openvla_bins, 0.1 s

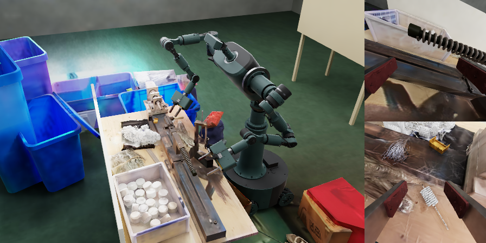R -61 -58 2192, -54 84 7, -64 -47 61, 52. L 118 230 1659, -88 48 -5, -42 -73 54, 86. Camera 1268, 0 -83 -56

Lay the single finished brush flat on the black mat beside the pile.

131 128 132 129 125 131 153 128 128 128 128 128 128 255
